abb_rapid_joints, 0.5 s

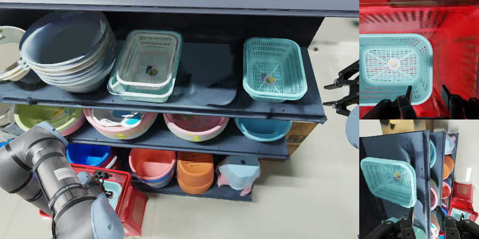R joints -91 -77 -125 -41 108 94, 470 -363 250, 44 31 -85, -90 8 -43, 42. L joints -42 -195 -94 17 89 54, 353 481 -594, -1 -5 -100, -12 -99 5, 53. Camera 74 -18 744, 52 7 -85, 8 -100 -4
T_ROB_R: MoveAbsJ [-91.1,-76.7,-124.9,-41.3,108.5,93.6], vmax, fine, tool0;
T_ROB_R: g_MoveTo 41.6;
T_ROB_L: MoveAbsJ [-42.3,-195.3,-93.7,16.5,88.6,54.1], vmax, fine, tool0;
T_ROB_L: g_MoveTo 53.2;

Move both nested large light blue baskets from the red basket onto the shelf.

T_ROB_R: g_MoveTo 42.1;
T_ROB_L: MoveAbsJ [-42.7,-211.3,-71.4,10.0,87.9,54.3], vmax, fine, tool0;
T_ROB_L: g_MoveTo 62.9;
